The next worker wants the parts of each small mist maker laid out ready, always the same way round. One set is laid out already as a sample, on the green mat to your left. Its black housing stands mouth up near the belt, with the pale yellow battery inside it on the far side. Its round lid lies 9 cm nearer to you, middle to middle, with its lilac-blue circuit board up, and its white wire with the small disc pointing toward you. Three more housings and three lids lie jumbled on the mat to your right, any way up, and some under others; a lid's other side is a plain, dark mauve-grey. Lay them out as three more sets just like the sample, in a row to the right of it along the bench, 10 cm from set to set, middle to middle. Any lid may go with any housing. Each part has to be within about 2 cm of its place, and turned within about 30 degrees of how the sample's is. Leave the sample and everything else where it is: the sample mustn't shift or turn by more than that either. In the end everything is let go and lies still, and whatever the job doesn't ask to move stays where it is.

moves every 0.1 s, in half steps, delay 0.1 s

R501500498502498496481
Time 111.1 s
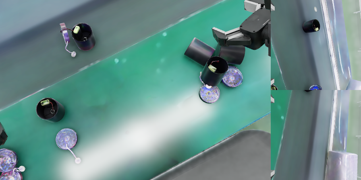C577 R556655336444556562575501566107e604649230 L407657268482557580598503520107e459647161

R499502497501494492481
R499506491504478476486
R500510485508466460500
R500516478510452448500
R497520471508440443500
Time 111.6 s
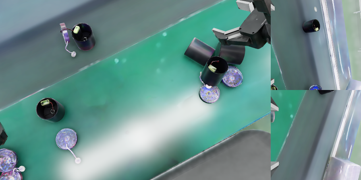C577 R556656334447565555560483578088e617642236 L407657268482557580598503520107e459647161

R501522472507434445500
R502522473507432447500
R507522473505432450500e568380582
R505520472502428453500
R508520475500426457500
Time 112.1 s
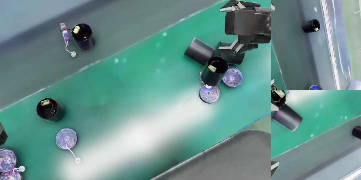C577 R555660327456585529490463592088e641615255 L407657268482557580598503520107e459647161

R508520480500424463500
R508520480498422469500
R510518480496422472500
R509516482493422475500
R508516481491420479500
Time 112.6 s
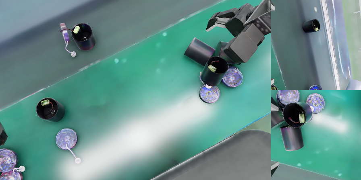C577 R556664320472596501422477558088e641592275 L407657268482557580598503520107e459647161

R509514484489418485500
R510516480484420487500
R511518483484430491500
R508516486484440496500
R506512491489464495500
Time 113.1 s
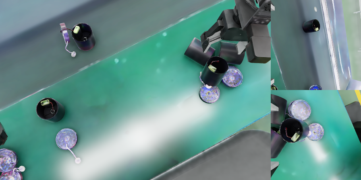C577 R557667315489596475401487494088e623567300 L407657268482557580598503520107e459647161

R502506496494484498500
R502504496498494499500
hold
hold
hold
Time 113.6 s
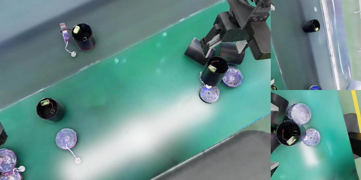C577 R557668314494595470402488483088e615566305 L407657268482557580598503520107e459647161

R501508498494500498500
R502514494490498498500
R505532489476496495500
R505548483463496489500
R506558481471498491500
R507560477481498492500
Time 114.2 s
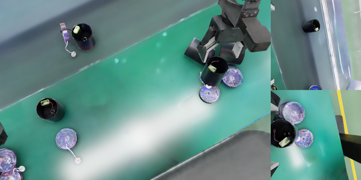C577 R557675311499588453402489482088e604571312 L407657268482557580598503520107e459647161

R506546474489498495500
R501538477
R500524485500502500486
R500514489500500500486
R500506496500500500463
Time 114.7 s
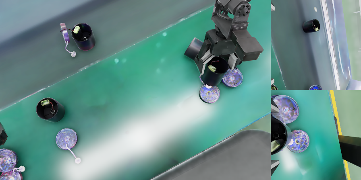C577 R558685306502585448402491482080e598578315 L407657268482557580598503520107e459647161

R499502497500502500470
R498500499499500502481
R501500498499500502487
R501500498500500500487
R501500498500502500487
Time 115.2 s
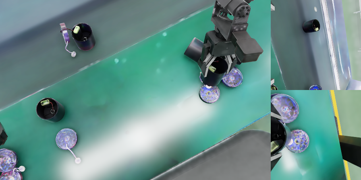C577 R558685306501585448402490482061e598578315 L407657268482557580598503520107e459647161

hold
hold
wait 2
R499484497
R498470495
R480458496503504499490
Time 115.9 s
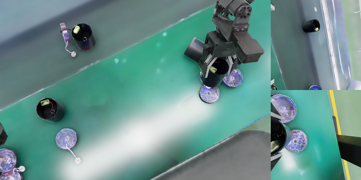C577 R558684305501585447402490483061e599577314 L407657268482557580598503520107e459647161

R468454493503510497490
R431470489510526491490
R402490486515542485490
R378494476515548485490
R367496476517554485490
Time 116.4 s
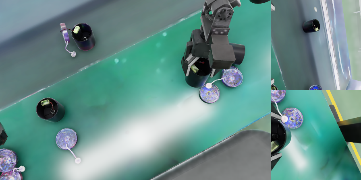C577 R541678303496589455400500509061e597569314 L407657268482557580598503520107e459647161

R360496473516556487490
R361496471514556486490
R361498469513556490490
R357498470511558494490
R357498470509558495490
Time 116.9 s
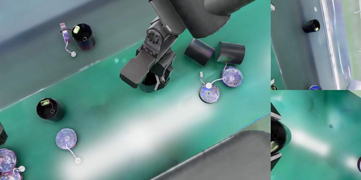C577 R506678298486595473423506563061e575567316 L407657268482557580598503520107e459647161

R352498472510558497490
R352498472508560501490
R354500471505560504490e398578474
R382514476502548505490e421580472
R406528477500538504490
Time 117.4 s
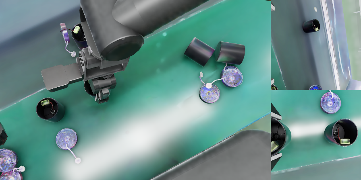C577 R470679292477597492468500595061e548579313 L407657268482557580598503520107e459647161

R449536488499522502490
R478536491497508501490
R492526499
R494516498e502532496
R496506498e504524500
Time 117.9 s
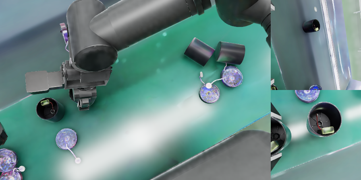C577 R461686290475597496482500598061e540590309 L407657268482557580598503520107e459647161

R498502495
R496498500
R496496500
R496496500
hold
hold
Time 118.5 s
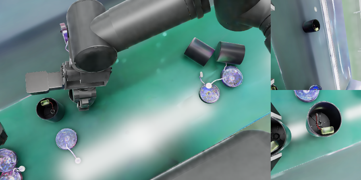C577 R461687290475597495482500598061e541592309 L407657268482557580598503520107e459647161

hold
R500500500500500500518
R500500500500500500518
R504484500500500500514
R508468501
R519450508504494502510e528484516
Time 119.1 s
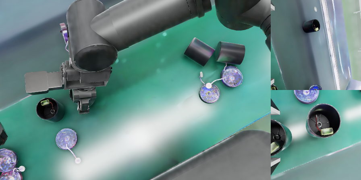C577 R461685289475597495482501598077e542591310 L407657268482557580598503520107e459647161

R528442511506490502510e537478520
R551458519514470503507
R575478528524448505500
R603496533531434504500
R615502536533424503500
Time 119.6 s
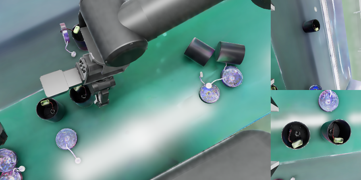C577 R473675295472596500455487588087e555582315 L407657268482557580598503520107e459647161

R623506537534422501500
R625506538537424500500
R627506539538424496500
R626506541539426494500
R629506544541428491500e554422474
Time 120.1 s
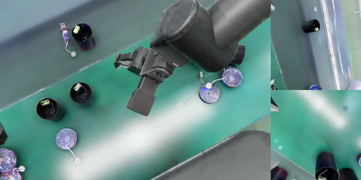C577 R501676304465593510411464526087e576563316 L407657268482557580598503520107e459647161

R628506546542428491500e537426472
R627506543541430489500
R629506544543430485500
R625504542543430485500
R627504543544434483500e471478491
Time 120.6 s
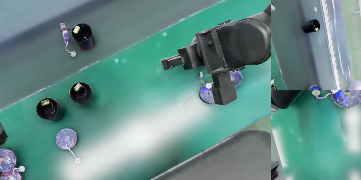C577 R530676315460589520418475449087e579547310 L407657268482557580598503520107e459647161

R606510537537446485500e486504503
R588516534529458486500
R549522522516476492500
R523524512507492494500
R500516504e515514506
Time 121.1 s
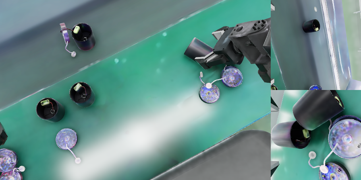C577 R549679323459587528444500417087e575548311 L407657268482557580598503520107e459647161

R497510501e520508504
R496502500
hold
hold
hold
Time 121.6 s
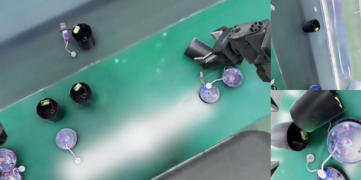C577 R549681323459587528445501417087e576550312 L407657268482557580598503520107e459647161

R499502497503500499500
R499504497506500496500
R489516500518500488500
R483526506530500480500
R478536500522498483500e474550517
R480542502513498488500e495550517
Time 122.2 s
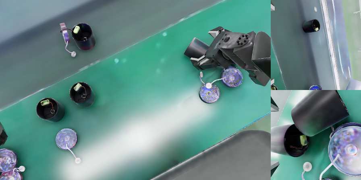C577 R548684325469585542445520419087e569555313 L407657268482557580598503520107e459647161

R484536513509500495500
R487530512
R494520510500500500487
R495512507500500500487e522514505
R499506502501500498463e523508503
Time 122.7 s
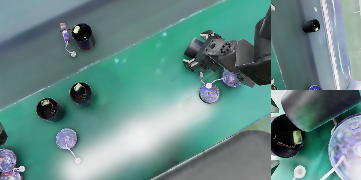C577 R544692327471584546446525419080e569562316 L407657268482557580598503520107e459647161

R499502502502502501470
R499500502502500501481
R500500500500500500487
R500500500500500500487
R500500500500500500487
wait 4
R500486500
R500472500
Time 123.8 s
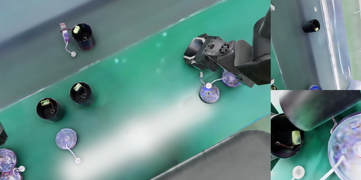C577 R544692327471584546446526420061e572562316 L407657268482557580598503520107e459647161

R498460504500506504490
R497454503500510506490
R487468499494528519490
R477484497490544530490e579522502
R470496490485558541490e597552505
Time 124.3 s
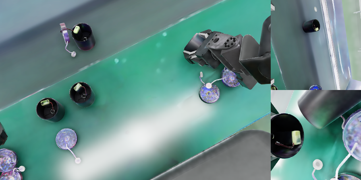C577 R543684328470583548433518428061e579558314 L407657268482557580598503520107e459647161

R464500487482566549490
R464504483479564552490
R466504484476564553490
R466504484476564553490
R466502484476562553490
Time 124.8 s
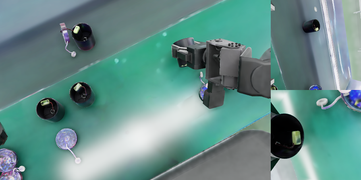C577 R534683326464576554407471479061e601578313 L407657268482557580598503520107e459647161

R464504481474560554490
R466504484473560556490
R466502484472558558490
R466502484470558557490
R467502485470556557490
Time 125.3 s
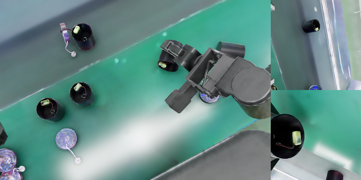C577 R525684323458569558437431536061e612604303 L407657268482557580598503520107e459647161

R467502486470556559490
R470504488468556558490
R468502489466556562490
R471502491466556562490
R475506492466554562490
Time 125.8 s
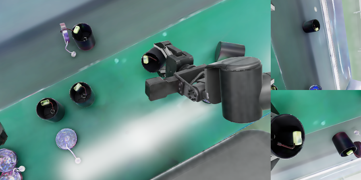C577 R515683320451561562505431572061e618627284 L407657268482557580598503520107e459647161

R473506491464550561490
R476508490462548560490e501522455
R474508494465546559490e503500493
R475510498468542556490
R478524495474530543490
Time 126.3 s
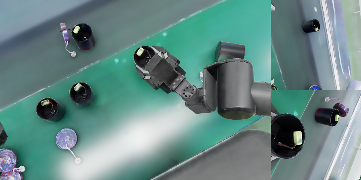C577 R507684318447552567567478571061e618637268 L407657268482557580598503520107e459647161

R485538489479520530490e490510494
R493540495489510515490e491504507
R496536498498502506490
R496522500
R496512498e494492526
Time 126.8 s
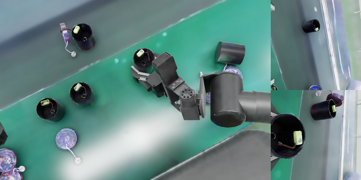C577 R505692317446550568578500563061e616639267 L407657268482557580598503520107e459647161

R497504497e498490527
hold
hold
hold
R498498504
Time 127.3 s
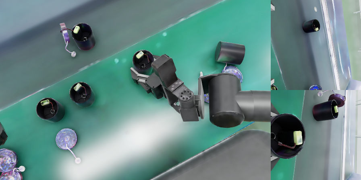C577 R504693316445550567578500563061e616639270 L407657268482557580598503520107e459647161

R499498502
hold
hold
hold
R500500500500500500518
R500498500500500500518
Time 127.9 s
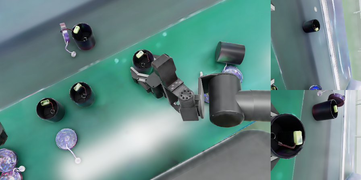C577 R504693317446550568578500563062e616638270 L407657268482557580598503520107e459647161

R507484492500500500514
R513470484e515468537
R525448469498500499511e529450546
R529424460501498498510
R547418459499492502507
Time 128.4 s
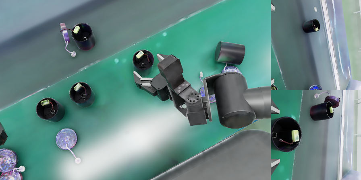C577 R508684313447550568579500562083e621630276 L407657268482557580598503520107e459647161

R565422462497488503500
R597448484493480501500e584346528
R615468499490472503500e579310519
R633494524492470499500
R632510532491468501500
